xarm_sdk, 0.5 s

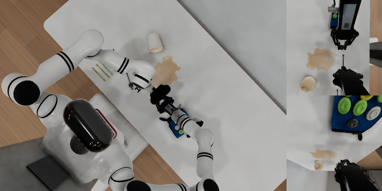R 293 -81 70, 3 74 -68, -100 3 -1, 20. L 290 19 63, 0 1 -100, -100 5 0, 2. Camera 197 -74 1321, 5 5 -100, 69 -72 0
right.set_servo_cartesian([293.2, -81.1, 69.7, -179.2, 47.5, -91.1])
right.set_gripper_position(271)
left.set_servo_cartesian([289.8, 18.8, 62.9, 180.0, 0.3, -92.8])
left.set_gripper_position(28)

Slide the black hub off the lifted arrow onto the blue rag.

right.set_servo_cartesian([316.5, -200.4, 66.2, -179.5, 49.4, -107.2])
right.set_gripper_position(173)
left.set_servo_cartesian([307.7, 80.1, 62.7, 180.0, 0.2, -133.4])
left.set_gripper_position(0)
